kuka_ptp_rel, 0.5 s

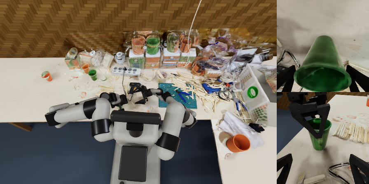R joints -14 30 -41 -80 19 -24 -76, 350 39 85, -33 93 -18, 94 34 1, 90. L joints -6 77 -42 -146 -66 -9 -69, 300 148 77, 20 1 -98, -37 93 -6, 75. Camera -199 -22 1207, 47 3 -88, 6 -100 0

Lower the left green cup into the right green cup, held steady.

R: GRIP(90.0)
L: PTP_REL {A1 0.12, A2 0.03, A3 -0.26, A4 -0.15, A5 -0.53, A6 0.30, A7 -0.06}
L: GRIP(89.5)
